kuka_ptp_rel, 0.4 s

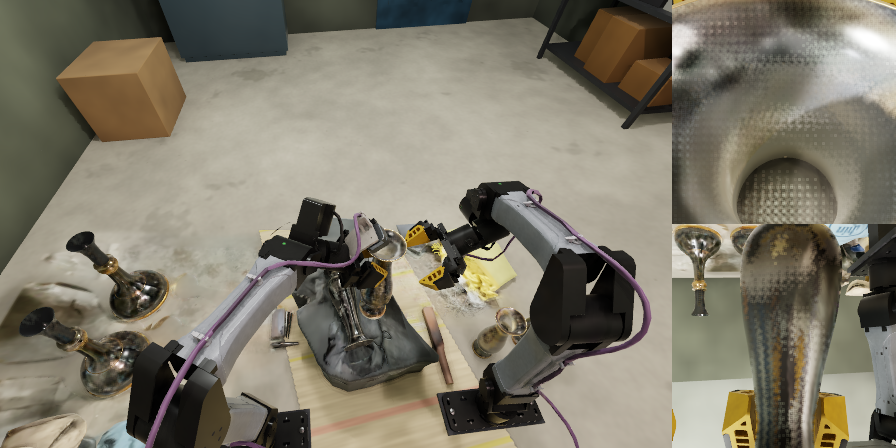R joints -3 96 78 -89 -61 72, 262 -120 539, -9 88 -47, -100 -10 2, 91. L joints -30 81 65 -31 46 32, 255 -32 560, 7 -86 -50, -99 -12 7, 47. Camera -86 77 1118, 64 -4 -77, -10 -99 -3

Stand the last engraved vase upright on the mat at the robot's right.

R: PTP_REL {A1 -0.01, A2 0.34, A3 0.12, A4 -0.23, A5 -0.22, A6 -0.15}
R: GRIP(92.6)
L: PTP_REL {A1 -0.02, A2 0.02, A3 -0.16, A4 0.31, A5 -0.29, A6 -0.32}
L: GRIP(1.4)
